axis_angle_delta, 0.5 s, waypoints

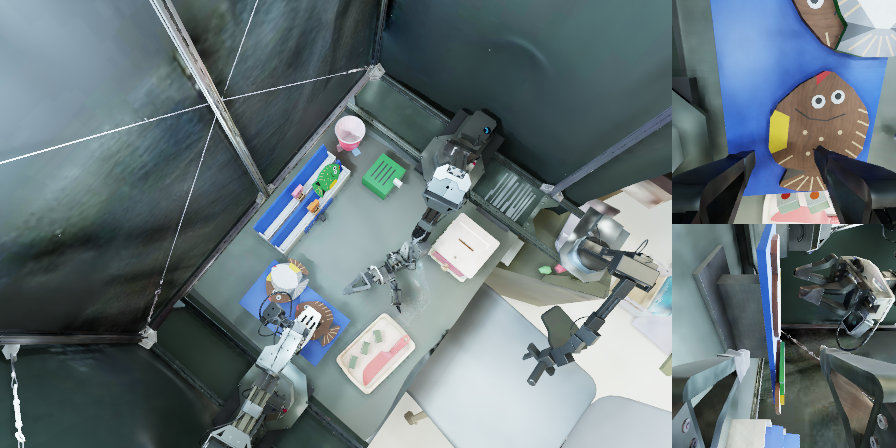R 14 93 102, 35 94 -1, 0 1 100, 57. L 32 262 132, 0 -9 -100, 1 -100 9, 51. Camera -40 195 1511, 14 -17 -97, -78 -62 -1

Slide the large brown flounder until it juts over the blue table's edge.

right position: -0.3 0.1 0.3; rotation: 0.45 0.52 0.72 1.8; gripper: 5.8
left position: -0.1 0.0 -2.6; rotation: -0.73 -0.22 -0.64 0.1; gripper: 5.2
